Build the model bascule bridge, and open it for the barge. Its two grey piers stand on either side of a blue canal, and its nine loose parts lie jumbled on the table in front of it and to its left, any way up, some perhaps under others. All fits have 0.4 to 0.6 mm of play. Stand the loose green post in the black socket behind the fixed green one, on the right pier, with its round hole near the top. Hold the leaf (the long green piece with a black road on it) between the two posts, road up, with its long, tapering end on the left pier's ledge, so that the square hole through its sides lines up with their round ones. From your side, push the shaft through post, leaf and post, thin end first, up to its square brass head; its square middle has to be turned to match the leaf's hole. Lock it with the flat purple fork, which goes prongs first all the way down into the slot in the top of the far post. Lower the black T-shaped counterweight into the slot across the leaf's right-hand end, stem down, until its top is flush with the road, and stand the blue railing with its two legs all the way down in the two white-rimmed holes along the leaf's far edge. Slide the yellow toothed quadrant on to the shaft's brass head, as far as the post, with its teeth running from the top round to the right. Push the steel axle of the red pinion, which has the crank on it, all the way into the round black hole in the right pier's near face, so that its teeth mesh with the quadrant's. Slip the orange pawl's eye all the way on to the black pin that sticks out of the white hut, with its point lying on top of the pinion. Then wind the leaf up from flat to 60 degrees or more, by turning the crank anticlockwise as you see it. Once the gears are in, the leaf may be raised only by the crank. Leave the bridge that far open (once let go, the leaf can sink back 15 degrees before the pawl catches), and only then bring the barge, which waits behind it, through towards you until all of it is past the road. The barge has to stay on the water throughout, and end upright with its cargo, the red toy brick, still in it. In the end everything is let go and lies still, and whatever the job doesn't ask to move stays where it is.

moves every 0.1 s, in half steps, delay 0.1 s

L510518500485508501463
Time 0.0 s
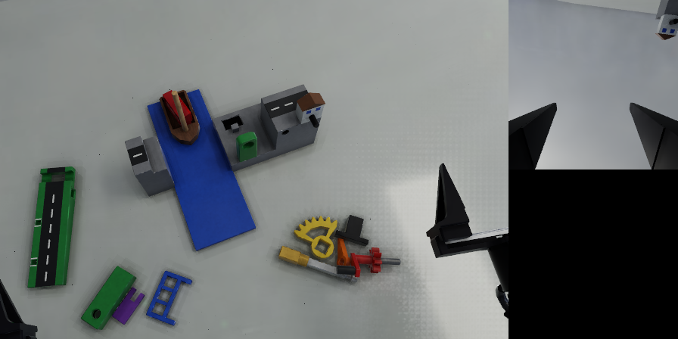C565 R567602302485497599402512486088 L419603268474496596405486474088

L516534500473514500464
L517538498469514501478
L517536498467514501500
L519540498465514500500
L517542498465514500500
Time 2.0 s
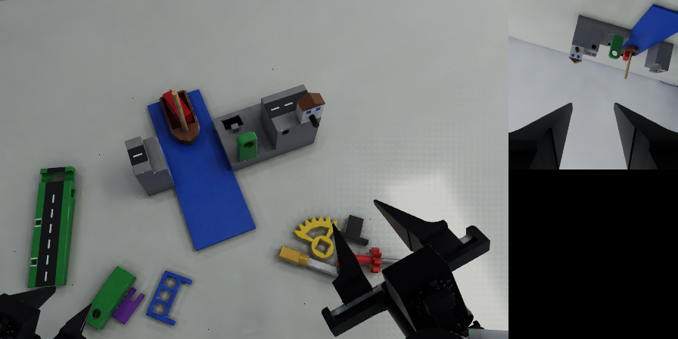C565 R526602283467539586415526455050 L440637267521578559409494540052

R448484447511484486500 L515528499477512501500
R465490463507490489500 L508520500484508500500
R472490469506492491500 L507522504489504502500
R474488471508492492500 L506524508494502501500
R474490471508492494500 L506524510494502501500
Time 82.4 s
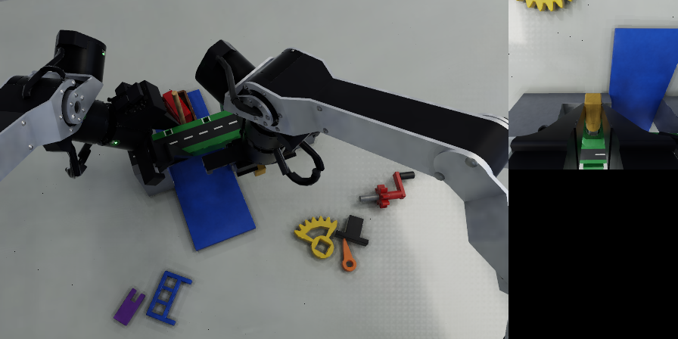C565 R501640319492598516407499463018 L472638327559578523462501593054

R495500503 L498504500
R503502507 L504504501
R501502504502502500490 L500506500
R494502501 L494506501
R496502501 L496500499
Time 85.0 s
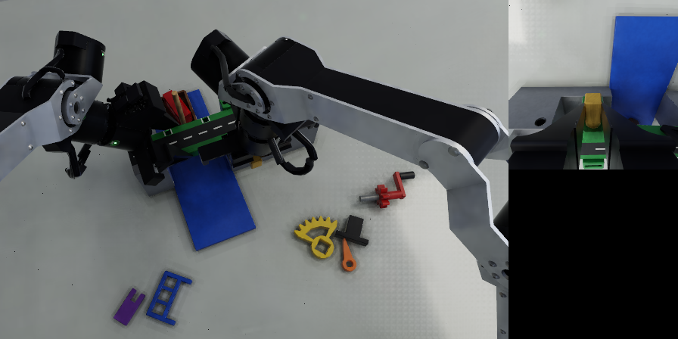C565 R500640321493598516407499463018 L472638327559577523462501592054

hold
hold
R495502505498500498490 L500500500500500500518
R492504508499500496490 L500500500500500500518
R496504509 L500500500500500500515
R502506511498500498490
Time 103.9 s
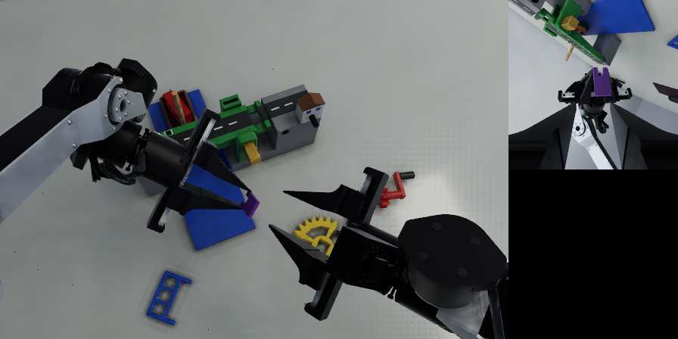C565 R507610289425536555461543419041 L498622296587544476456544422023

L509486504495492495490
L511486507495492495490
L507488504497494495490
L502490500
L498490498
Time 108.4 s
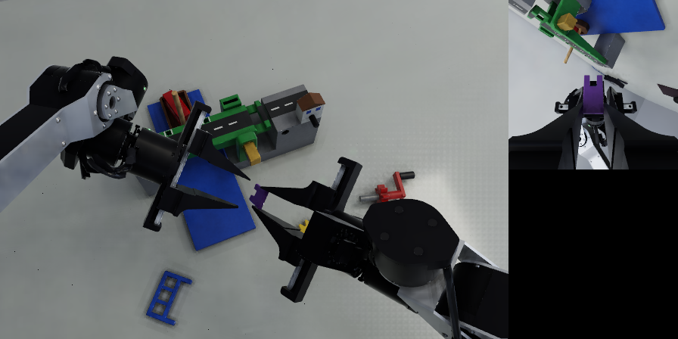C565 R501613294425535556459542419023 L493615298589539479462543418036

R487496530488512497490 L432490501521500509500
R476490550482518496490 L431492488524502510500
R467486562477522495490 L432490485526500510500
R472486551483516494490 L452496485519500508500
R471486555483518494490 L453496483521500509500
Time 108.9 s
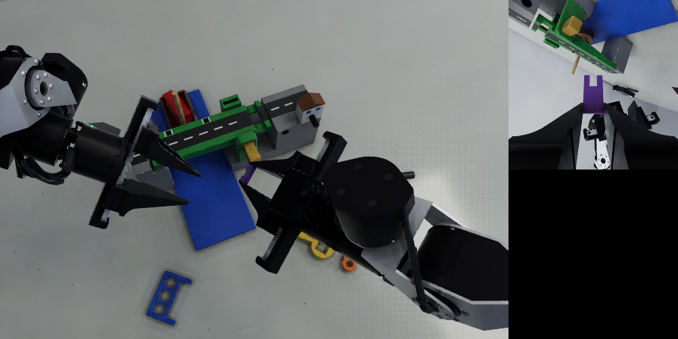C565 R496610304433546559450532419023 L479614296586549486457554428036

R471490563479524495490 L443498481526502510500
R476492550485518495490 L452498485521500509500
R478494552485518495490 L450496487523500509500
R478496563479524493490 L440498482528502511500
R483498549487518495490 L458498486519500506500
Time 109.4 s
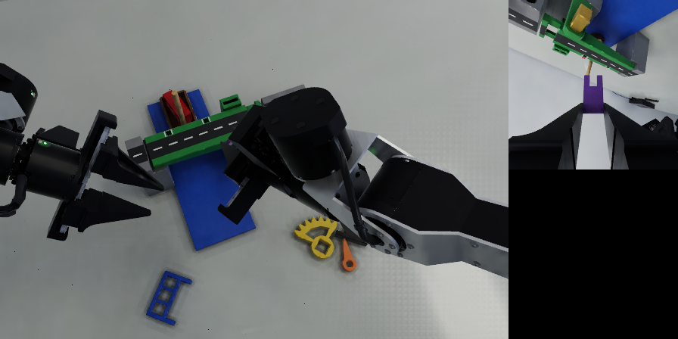C565 R491610317448560561436520425023 L467614291581558494450564442036

R483498549487520495490 L450498487521498509500
R485504558479528493490 L438498482530502513500
R484504570479532493490 L458498486519500508500
R488508571479532491490 L480496498508496502500
R495514567480532489490
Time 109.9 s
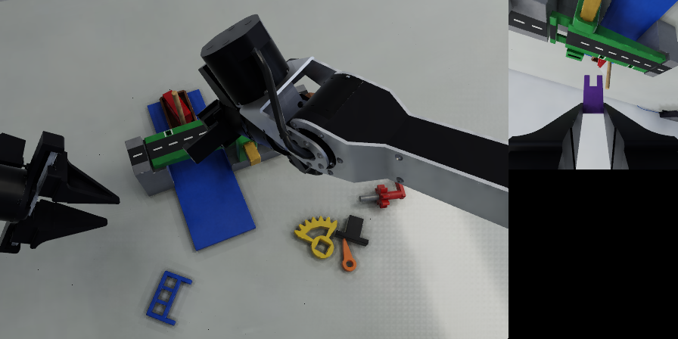C565 R489611332468573560420512442023 L457613289578563504447570452036

R500516566482534490490
R503518558483532492490
R505518548487526493490
R506516536491520494490
R501518521495512495490
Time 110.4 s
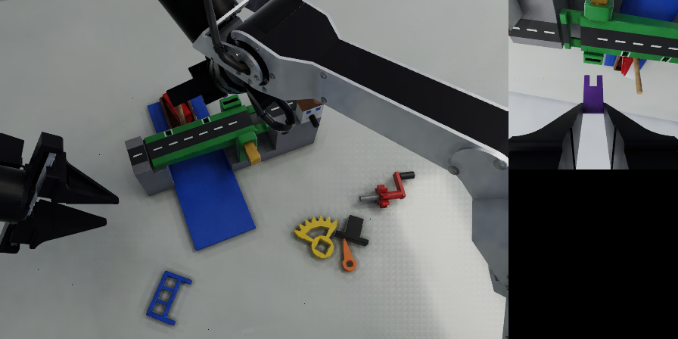C565 R490615344486582556409511460023 L457614289578563505447570452036

R500520510
R500522502
R502520502
R503518503498502500490
R503518503
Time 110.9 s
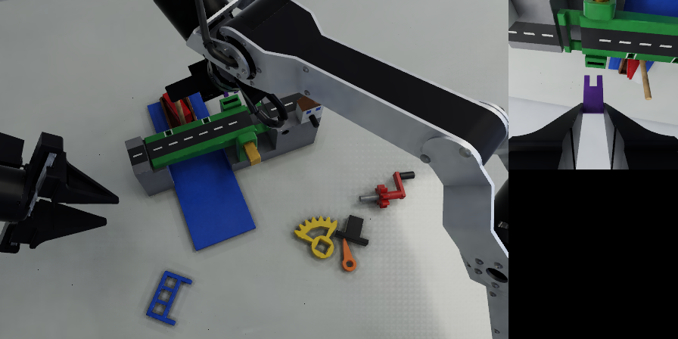C565 R490618345487582555408512462023 L457614289578563505447570452036

R502518502498502500490
R500514502
R500508502
hold
hold
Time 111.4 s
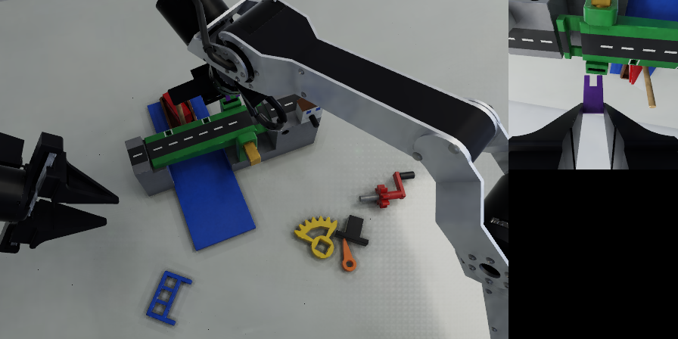C565 R490621345488583555408512462023 L457614289578563505447570452036

hold
hold
hold
R499508496
R497514493
R499514494
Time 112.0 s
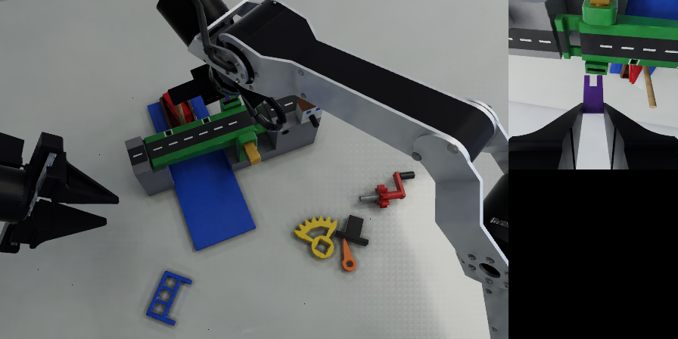C565 R490622345488583555408512463023 L457614289578563505447570452036

R499512496
R499512496
R499512496500500498490
R499510496
R498508498502498498490
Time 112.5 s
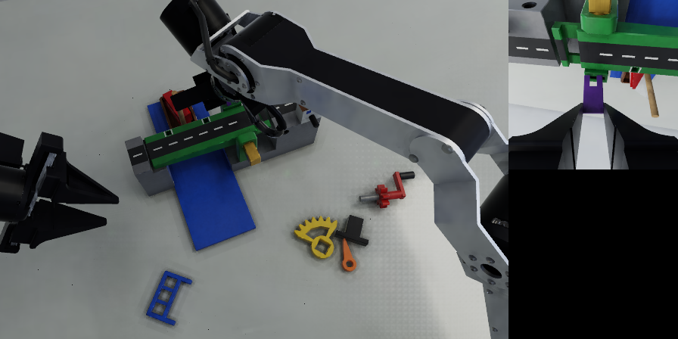C565 R491624345488582555408512463023 L457614289578563505447570452036

R498510498506498499490
R499510496508498500490
R499510494508496500490
R498508491508496502490
R496508489507494504490
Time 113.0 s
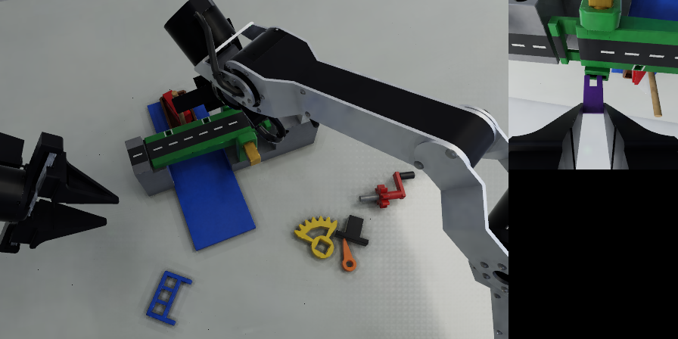C565 R490625346485577562407512464023 L457614289578563505447570452036

R495510485505492503490
R499510485500500508490
R499512485493506511490
R502514490491502512490
R509514498491496510490
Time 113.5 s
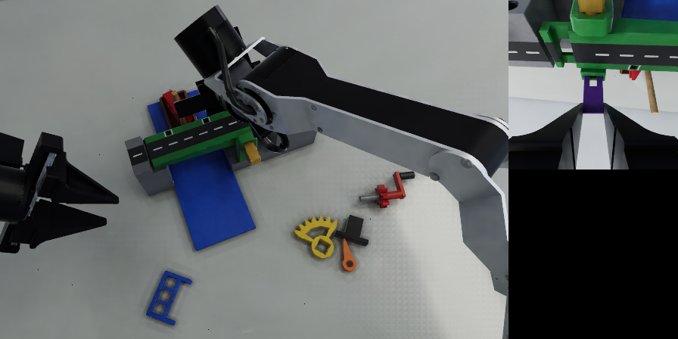C565 R490626345480575563406505465023 L457614289578563505447570452036

R507510495494496507490
R507508495
R503502495
R501502494
R501502494
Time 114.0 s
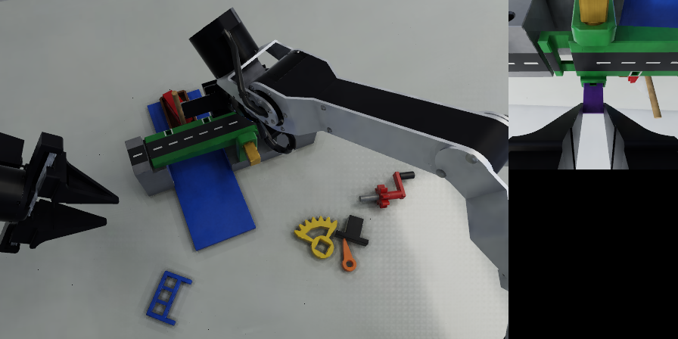C565 R491627345477576561407501465023 L457614289578563505447570452036

R501502494
R501502494
R501502494
R501502496
R501502496
R503502497
R503502497
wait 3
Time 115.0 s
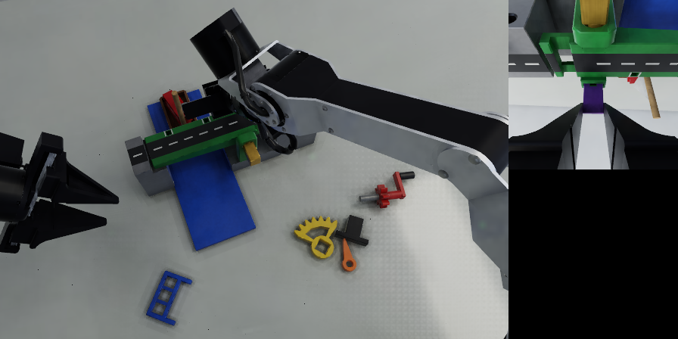C565 R491627345477576561407500464023 L457614289578563505447570452036

hold
R503506497498500502490
R503510495495500503490
R497514495497500497490
R493518496500498492490
R497518495500498492490
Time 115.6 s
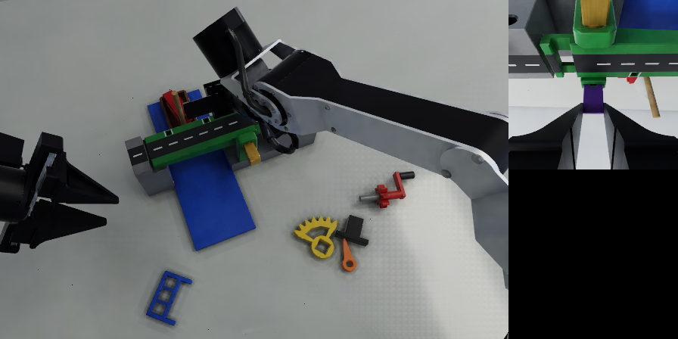C565 R491627345477576560407500464023 L457614289578563505447570452036

R497520495
R500524500496500501490
R502528502495502503490
R503528505
R498530500
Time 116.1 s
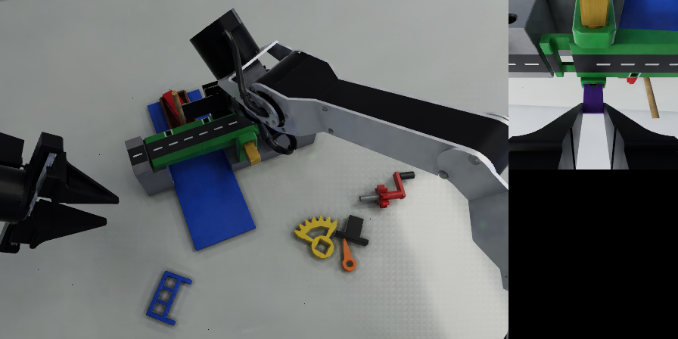C565 R491627345476576561407500463023 L457614289578563505447570452036

R497534497497498497490
R497534497
R497534497
R498532498
R498532498
R498532498
R498532498
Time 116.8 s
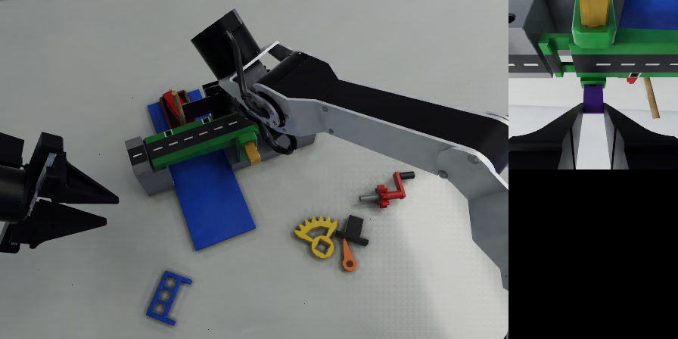C565 R491629345476576561407500463023 L457614289578563505447570452036

R500524498
R500506498
R500504498
R500504498
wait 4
R500502498500500500519
R500502498500500500519
R500500500500500500516
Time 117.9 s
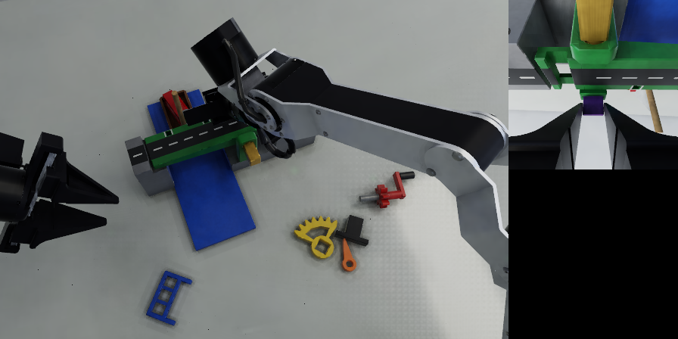C565 R492635344479579557407502463040 L457614289578563505447570452036

R491474510507502506500
R491476510507502506500
R494478509505500505500
R494482507505500503500
R503462488
R511442468
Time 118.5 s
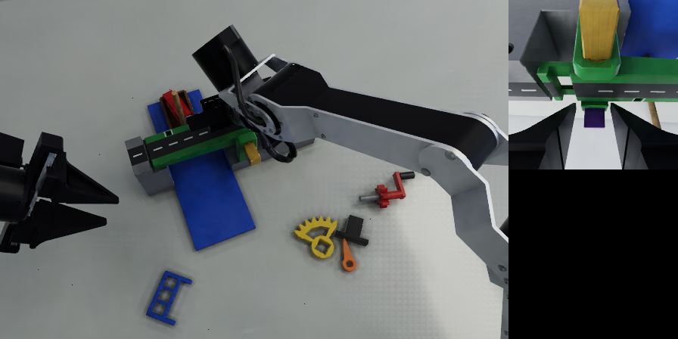C565 R492632342478578558407501463041 L457614289578563505447570452036

R512442466
R532456466500502502492
R555472465498506500492
R557484468496506499495
R562484473 L527510500505506507500
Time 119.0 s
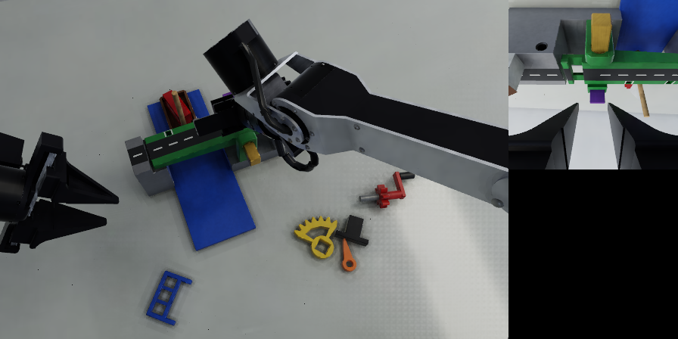C565 R498623335478578559407500464034 L457614289578563505447570452036

R572490473498504500500 L551518501511512515500
R576494470497506497500 L568522499513516517500
R574492472 L568516499514514518500
R576494470498504500500 L566518499514514518500
R578494471496506499500 L566518499514516518500
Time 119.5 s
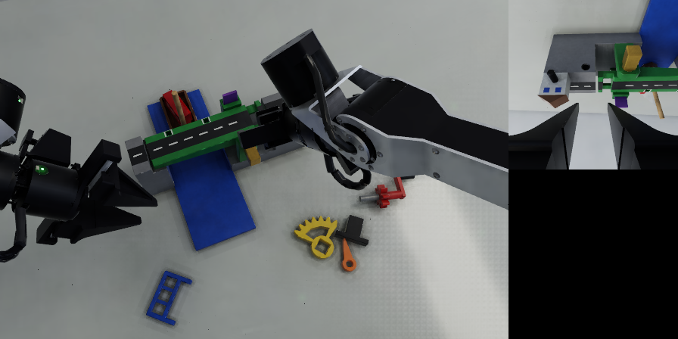C565 R515622328481579558406501467034 L470619290568573505433565465036

R577494468496506499500 L564520498513516517500
R575492468498506500500 L566520499513514517500
R575494468498506500500 L564520498513514517500
R575494468 L566520499513514515500
R577494468496506499500 L566520500513514517500
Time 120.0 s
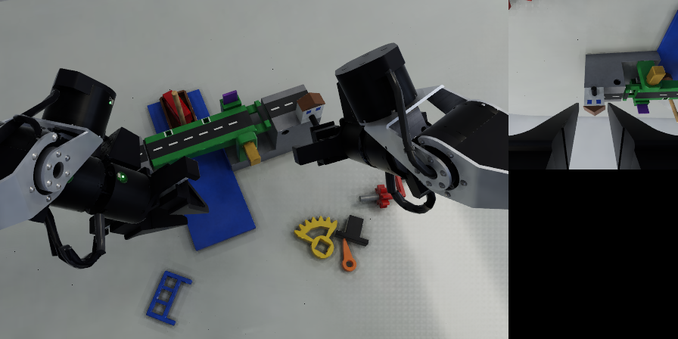C565 R532621321483581557404500471034 L484624291557582507421557480037

R577496468496506499500 L566522500513514517500
R575494470498506500500 L567522503513514517500
R577494468498506500500 L567520503514514518500
R575494468498506502500 L567518503515514516500
R575494468498506502500 L567518501513514515500
